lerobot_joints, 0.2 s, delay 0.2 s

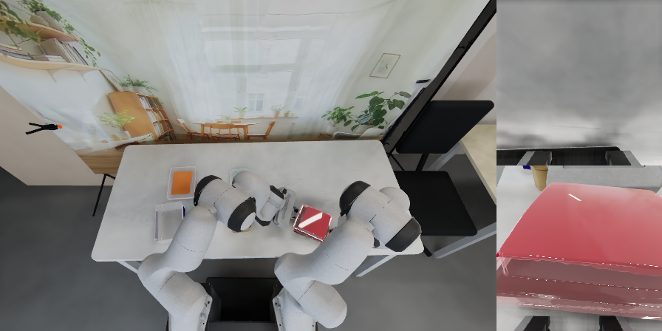R joints -46 29 -5 -140 55 120 -127, 289 -419 22, 27 74 -62, 94 -33 1, 31. L joints -37 45 -6 -109 -91 137 14, 397 -260 19, -23 -77 -60, 95 -31 3, 34. Camera -148 -40 1255, 57 2 -82, 2 -100 -1
{"right_j1.pos": -45.6, "right_j2.pos": 28.8, "right_j3.pos": -5.2, "right_j4.pos": -140.4, "right_j5.pos": 54.8, "right_j6.pos": 120.2, "right_j7.pos": -126.6, "right_grip.pos": 40, "left_j1.pos": -37.4, "left_j2.pos": 44.7, "left_j3.pos": -5.6, "left_j4.pos": -109.5, "left_j5.pos": -91.4, "left_j6.pos": 136.6, "left_j7.pos": 14.3, "left_grip.pos": 43}

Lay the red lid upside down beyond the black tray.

{"right_j1.pos": -50.2, "right_j2.pos": 33.7, "right_j3.pos": -6.4, "right_j4.pos": -132.8, "right_j5.pos": 51.8, "right_j6.pos": 107.6, "right_j7.pos": -125.4, "right_grip.pos": 31, "left_j1.pos": -32.4, "left_j2.pos": 43.5, "left_j3.pos": -5.4, "left_j4.pos": -112.4, "left_j5.pos": -90.1, "left_j6.pos": 125.4, "left_j7.pos": 17.8, "left_grip.pos": 32}
